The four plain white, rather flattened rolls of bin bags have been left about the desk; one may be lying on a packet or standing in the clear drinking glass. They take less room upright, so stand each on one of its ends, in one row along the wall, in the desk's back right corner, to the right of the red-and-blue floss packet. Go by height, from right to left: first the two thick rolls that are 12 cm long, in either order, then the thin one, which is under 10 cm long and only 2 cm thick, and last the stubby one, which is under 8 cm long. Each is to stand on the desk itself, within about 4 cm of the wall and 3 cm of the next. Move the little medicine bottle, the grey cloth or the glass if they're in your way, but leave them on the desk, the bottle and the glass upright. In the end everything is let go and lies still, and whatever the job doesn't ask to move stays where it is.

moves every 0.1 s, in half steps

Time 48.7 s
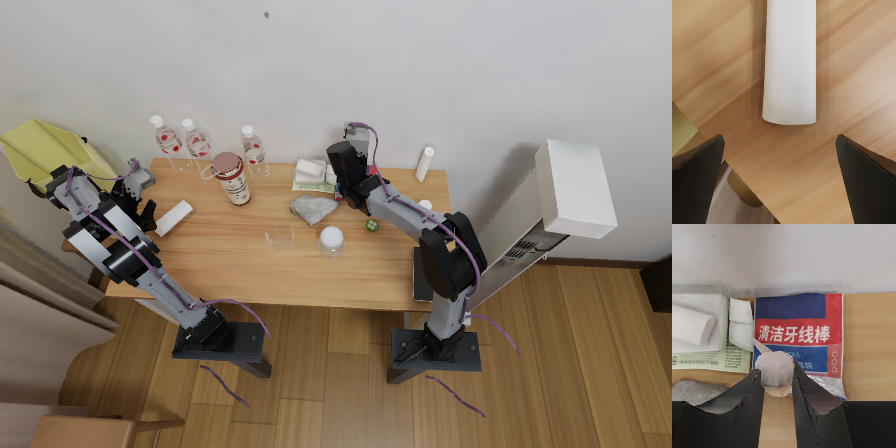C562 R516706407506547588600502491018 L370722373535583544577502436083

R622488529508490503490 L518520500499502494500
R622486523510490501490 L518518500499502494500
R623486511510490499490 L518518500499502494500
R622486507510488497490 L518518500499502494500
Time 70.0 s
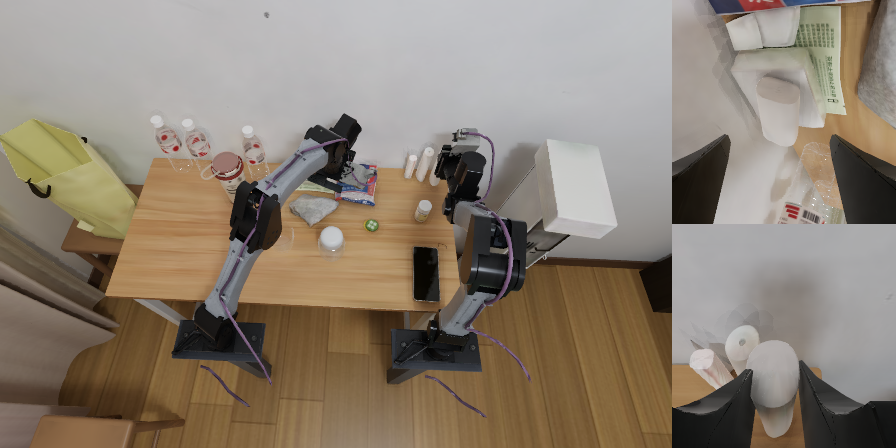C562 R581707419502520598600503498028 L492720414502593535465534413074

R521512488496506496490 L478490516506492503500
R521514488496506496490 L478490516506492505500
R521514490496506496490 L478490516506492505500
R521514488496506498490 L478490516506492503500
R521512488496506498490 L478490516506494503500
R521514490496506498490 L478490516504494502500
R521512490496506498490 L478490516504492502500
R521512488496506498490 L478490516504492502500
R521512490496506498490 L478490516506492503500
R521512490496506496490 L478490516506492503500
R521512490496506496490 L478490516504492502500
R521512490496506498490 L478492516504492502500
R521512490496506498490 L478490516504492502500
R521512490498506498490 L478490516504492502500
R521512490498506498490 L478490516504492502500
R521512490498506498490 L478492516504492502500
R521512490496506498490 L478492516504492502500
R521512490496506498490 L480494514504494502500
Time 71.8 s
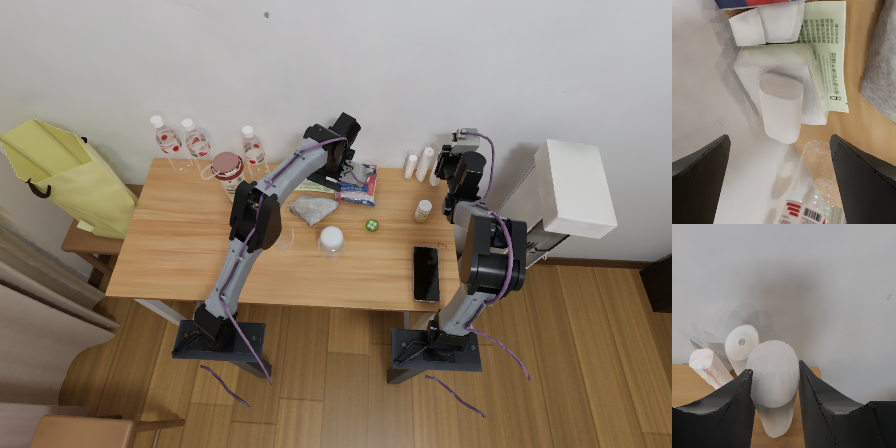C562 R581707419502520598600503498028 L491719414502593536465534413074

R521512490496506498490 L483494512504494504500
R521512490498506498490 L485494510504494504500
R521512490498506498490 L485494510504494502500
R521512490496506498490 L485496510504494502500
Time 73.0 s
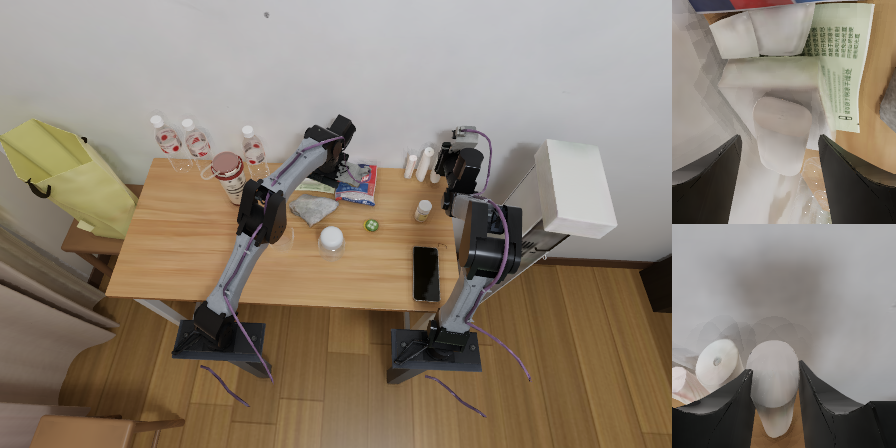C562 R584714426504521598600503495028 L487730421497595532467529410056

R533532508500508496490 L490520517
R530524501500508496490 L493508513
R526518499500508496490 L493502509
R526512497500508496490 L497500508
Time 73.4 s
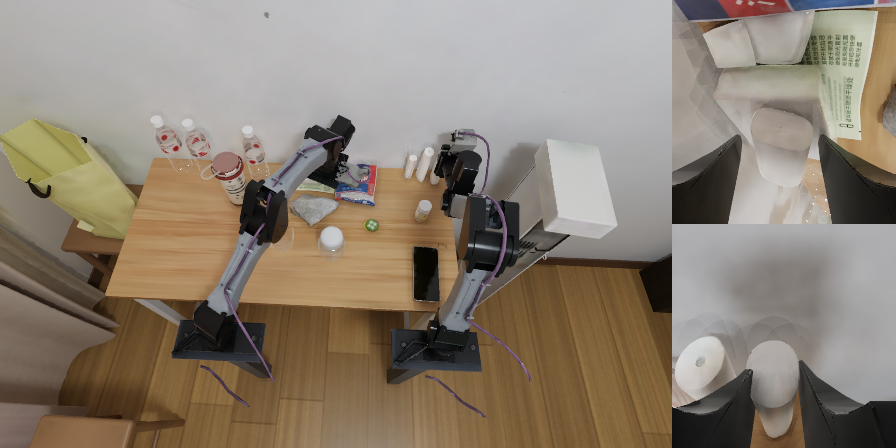C562 R585717427505521598600502495028 L487732421497595530466528410056

R525506495500508496490 L502500504500500500500
R513508493498504498490 L502500504
R500508496498500500490
R500508496
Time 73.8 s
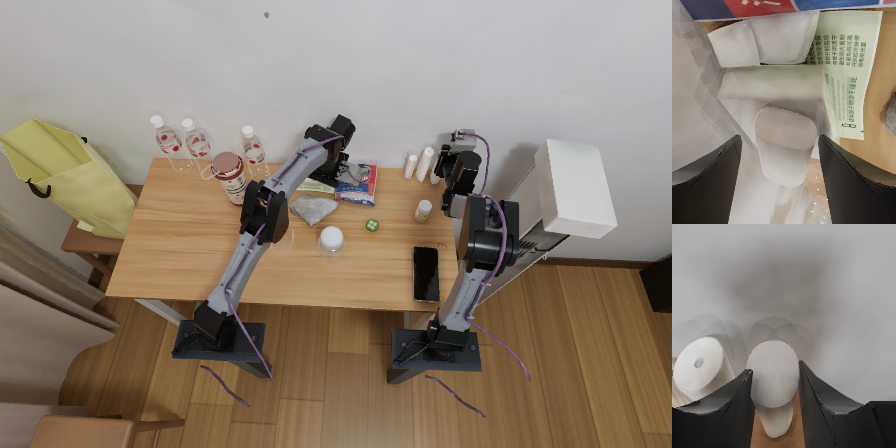C562 R585717427505521598600502495028 L488732422498595531467528410056

R505508494
R511508495
R511508495
R509508495
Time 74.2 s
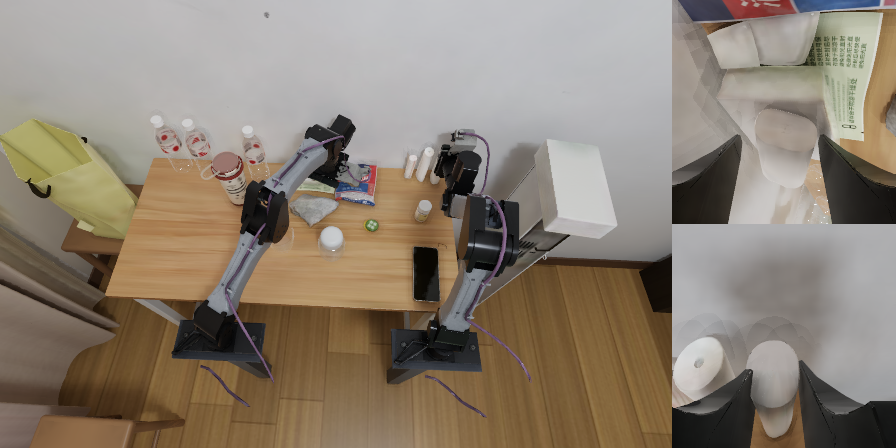C562 R585717427505521598600502495028 L488732422498595531466528410056

R509508495
R509508495
R509508495
R509508495
R509508495
R507508495
R505508494
R503508494
R503508494
R503508494
R502508496
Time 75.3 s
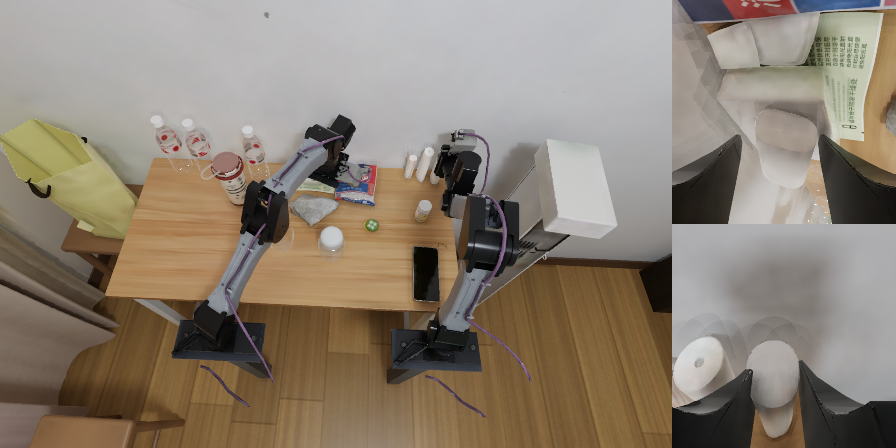C562 R585717427505520598600502495028 L488732422497595530466528410056

R502508496
R502508496
R502508496
R500504498498500500516 L498500500500500500460
R500498500500500500516 L498500500500500500460
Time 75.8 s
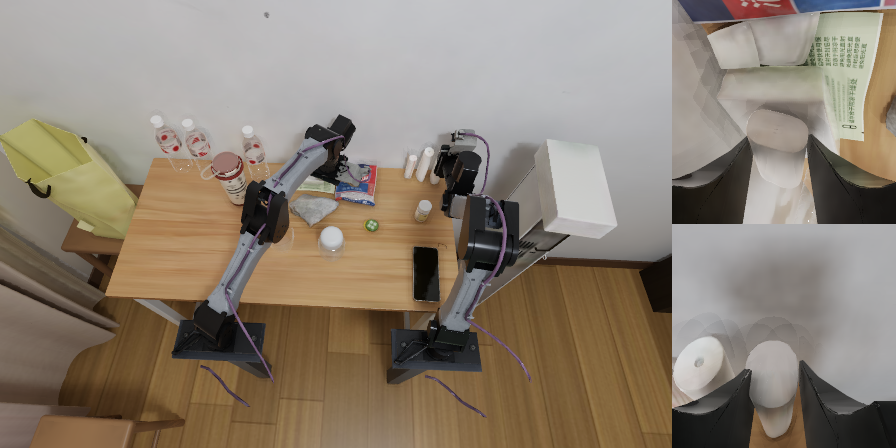C562 R585717427505520598600502495036 L488732422498595530466528410036

R500496500500500500514 L498500500500500500461
L498500500500500500467
R501486494 L499480490500500500467
R500476486 L498458480500500500467
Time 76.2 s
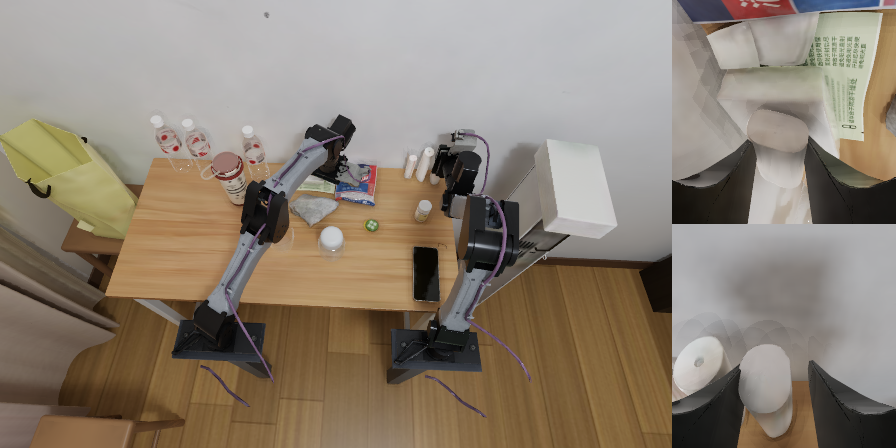C562 R585718427505521598600503495043 L488732421497595530466527410033

R499454470 L498434447500496498490
R501424456 L500408422502494496490
R499390434510500499500 L496390405501462476490
R497378415512500499500 L505384402501432458490
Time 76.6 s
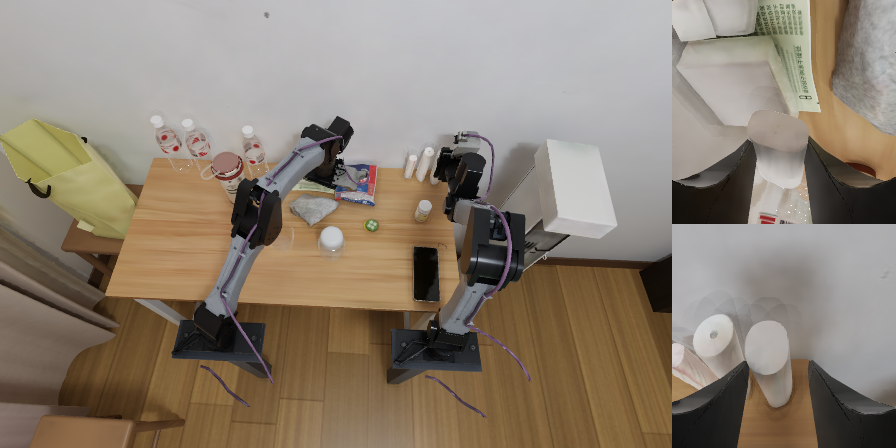C562 R584712418505524597600503494043 L484724411497597525475524406033

R459400413509500507500 L504398404494406447490
R422420423506500515500 L502416406484392444490
R388448436503502525500 L509428413476384443490
R371460446503504530500 L511430417472380443490
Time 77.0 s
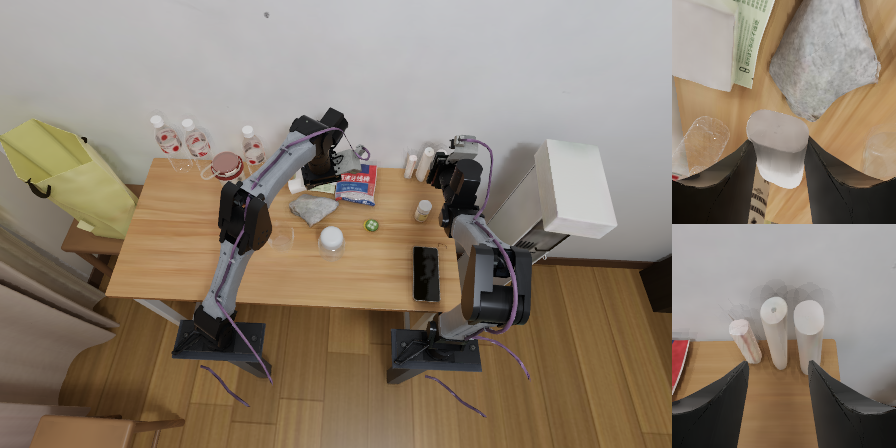C562 R574702407502523597600507496043 L484715398506598519520517403033

R377466447502508536500 L515420431474376443490
R385466443502512538500 L523404436474376443490
R390464436504514541500 L531398437472376447490
R395464428506516541500 L535400439467376448490
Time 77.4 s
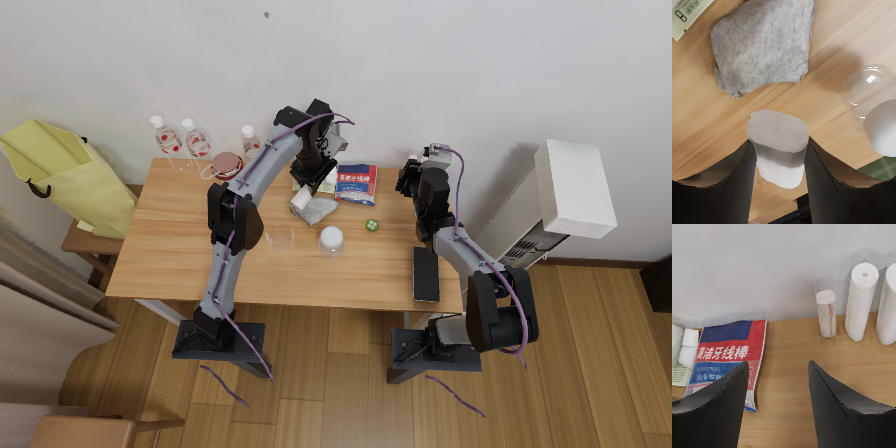C562 R549699396496524597597525497043 L485707387521597509578489438033

R404464419505518543500 L538410444461378452490
R413466414503518545500 L538418446455380453490
R422466405505518547500 L534436447446382456490
R428466400507520549500 L535450452442382458490
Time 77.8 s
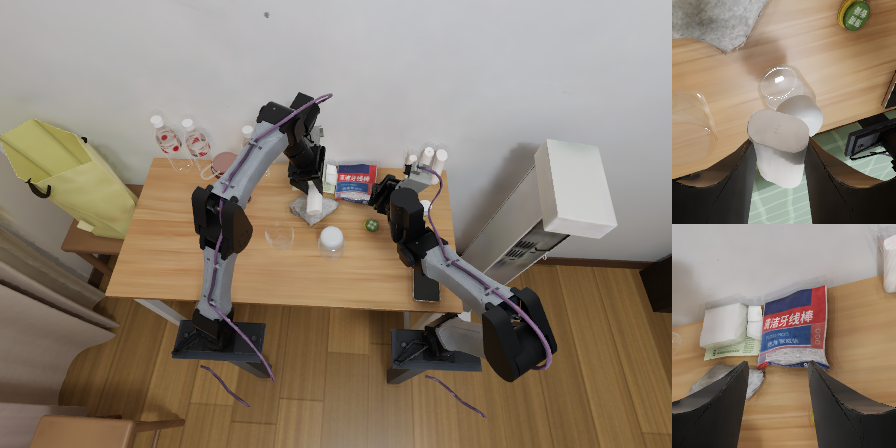C562 R530696381493524597590543496043 L489700381535593504593465496033

R441466393507520551500 L534460463440384461490
R451466390506520553500 L532464465436386463490
R466462384508520559500 L528468469431388464490
R475462381509520563500 L521470470427390466490
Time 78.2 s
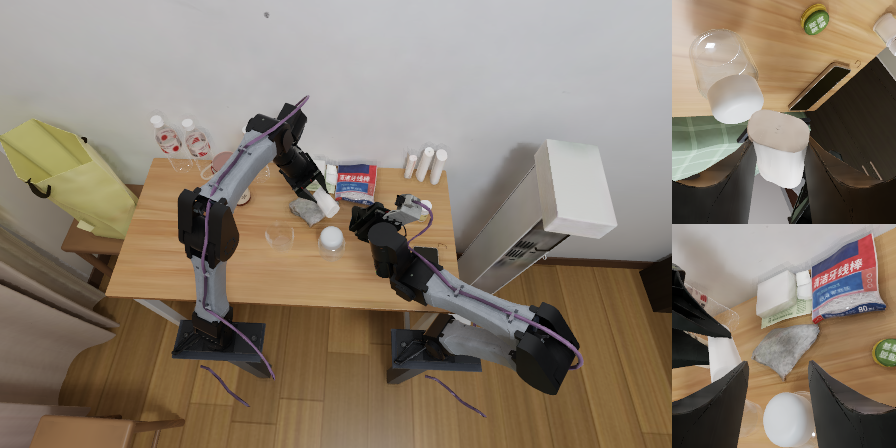C562 R517692361488520597578563497043 L492701376548588500572461557033

R466464420509520561500 L515472473427396468490
R456468461508520557500 L509474477427402470490
R455484511506518537500 L504474478433416473490
R456494537504514521500 L502476480438426477490
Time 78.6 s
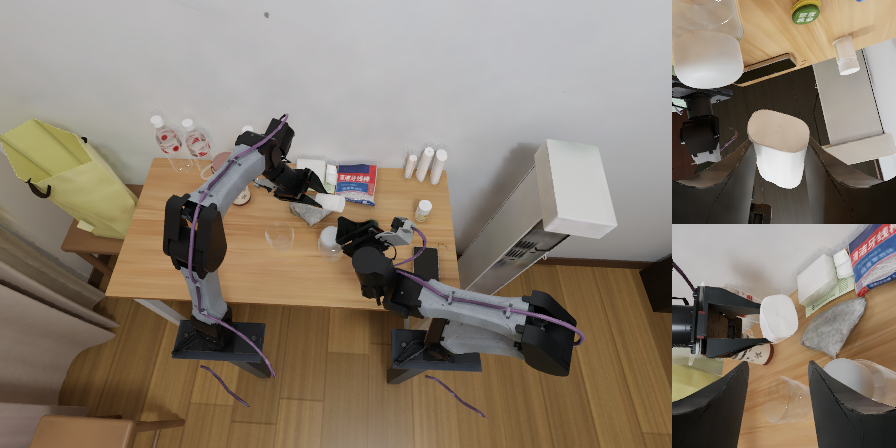C562 R508691355489514598561579495043 L493702373559581496533481593033

R465490543503508512500 L502476484452442481490
R471480541503504510500 L500476486462454484490
R481470526503502510500 L499476490477470487490
R486468515503500508500 L499476492487482491490
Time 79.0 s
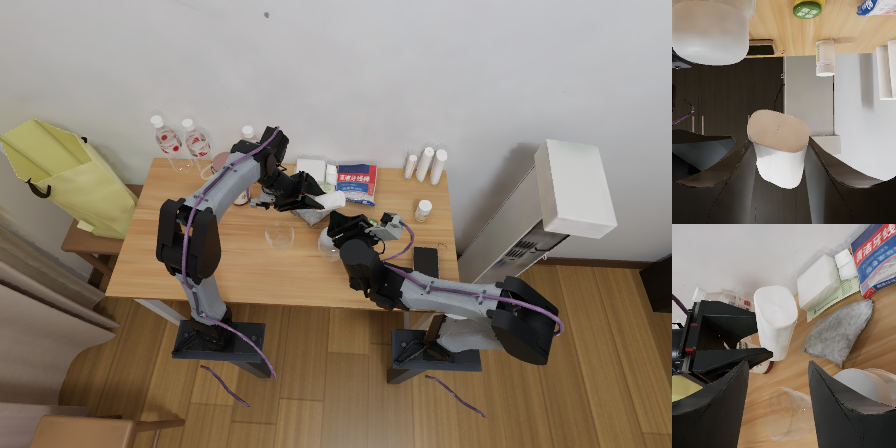C562 R504693360492514599560580493043 L493702372564577494512498599033

R489466507503500508500 L501476492495490493490
R491468505503500508500 L499476492499494494490
R493470505503500508500 L499478492501496494490
R493472505503500508500 L499478492503496494490
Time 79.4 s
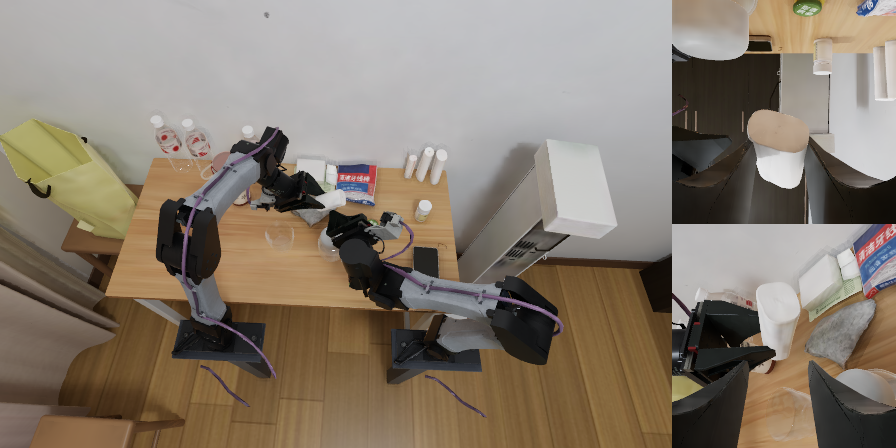C562 R504693360492514599559580494043 L493702372564576493510500600033

R493470505503500508500 L497478492502496496490
R493472505503500508500 L497480492
R493472505503500508500 L497478492
R493472505503500508500 L497478492
R493472505503500508500 L497478492
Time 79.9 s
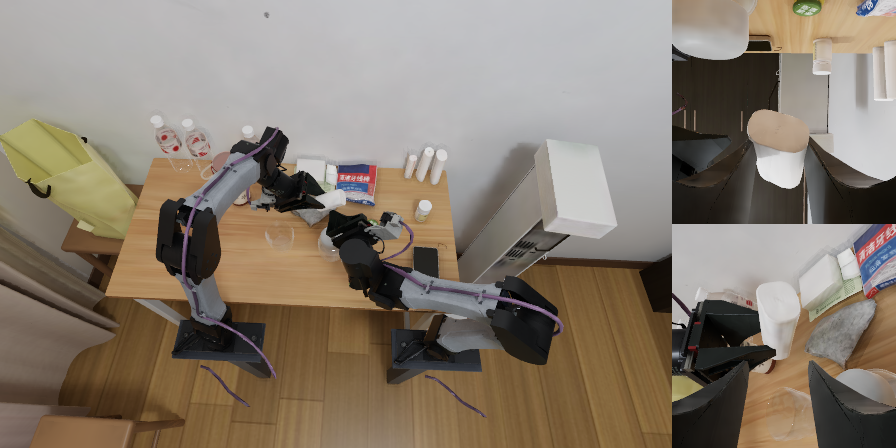C562 R504692360491514599559580494043 L493702372564576494509501600033

R493472505503500508500 L497478492
R496474504503500506500 L497478492
R498482502 L497482492
R500490502 L498492496
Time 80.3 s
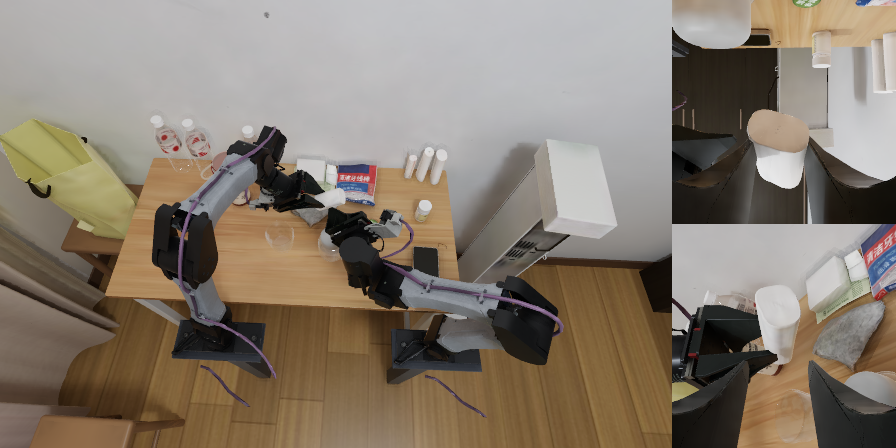C562 R503690361491513599558582494043 L493699371565576496508499600033

R500490500
R500490500
R500492500
R500492500
R500492500
